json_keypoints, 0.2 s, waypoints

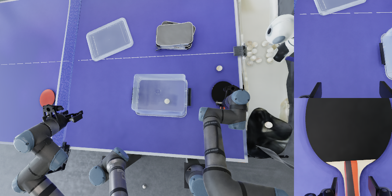R 469 -485 796, -1 0 -100, -11 -99 0, 52. L 377 370 1157, 47 0 -88, -1 -100 0, 88. Camera 306 -200 1943, 18 21 -96, 4 -98 -20
{"right": {"points": [469.7, -485.6, 915.6, 473.1, -449.3, 795.7, 464.8, -521.0, 795.5]}, "left": {"points": [320.5, 369.9, 1263.3, 376.3, 316.0, 1157.1, 376.9, 423.6, 1157.2]}}

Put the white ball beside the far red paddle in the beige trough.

{"right": {"points": [469.4, -486.4, 938.9, 473.8, -449.2, 819.3, 465.7, -520.9, 818.5]}}
